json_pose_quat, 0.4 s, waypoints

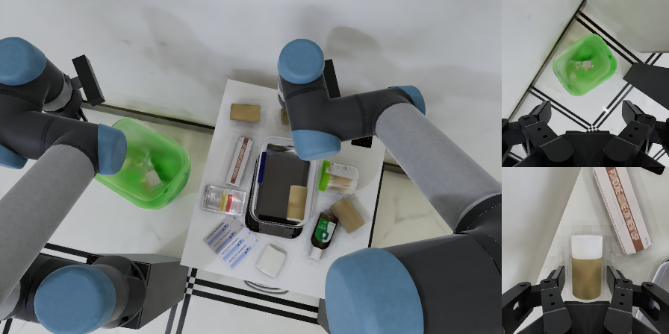R 455 -20 35, 3 -5 -100, -94 -34 -1, 50. L 353 427 85, 0 0 -100, -84 -54 0, 85. Camera 125 27 1003, 19 3 -98, 16 -99 0
{"right": {"position": [0.455, -0.020, 0.035], "rotation": [0.013, 0.817, -0.576, 0.027], "gripper": 0.050}, "left": {"position": [0.353, 0.427, 0.085], "rotation": [0.003, 0.879, -0.477, 0.000], "gripper": 0.085}}

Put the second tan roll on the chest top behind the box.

{"right": {"position": [0.447, -0.021, 0.093], "rotation": [0.026, 0.800, -0.599, 0.019]}, "left": {"position": [0.352, 0.427, 0.085]}}
